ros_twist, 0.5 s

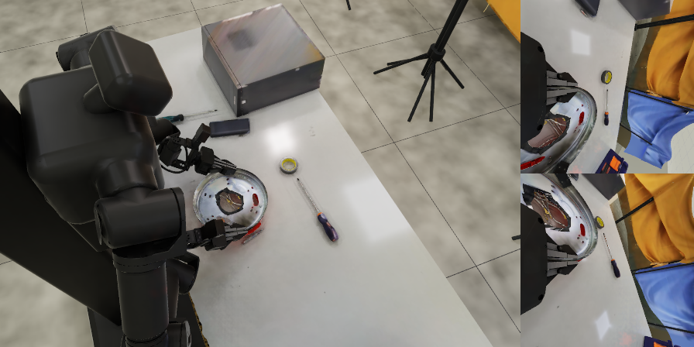R 218 -109 70, 88 1 -48, -14 -95 -26, 6. L 270 117 70, 79 -38 -48, -28 -92 26, 6. Camera 81 -566 1189, 21 48 -85, 92 -39 0

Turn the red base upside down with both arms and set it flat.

right_twist: {linear: {x: 0.109, y: -0.005, z: 0.083}, angular: {x: 0.07, y: 0.70, z: 0.15}}
right_gripper: {position: 0.000}
left_twist: {linear: {x: 0.069, y: 0.000, z: 0.071}, angular: {x: 0.08, y: 0.71, z: 0.15}}
left_gripper: {position: 0.000}
